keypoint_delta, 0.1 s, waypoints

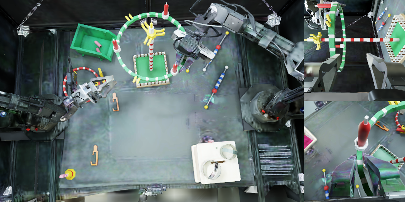R 104 785 294, -43 71 -56, -79 1 61, 10. L -141 854 260, 80 0 60, 0 100 0, 49. Camera 1052, 0 98 21, 100 0 0

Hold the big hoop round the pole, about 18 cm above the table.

R498564498491497506506497494 L499499500501506500501497500
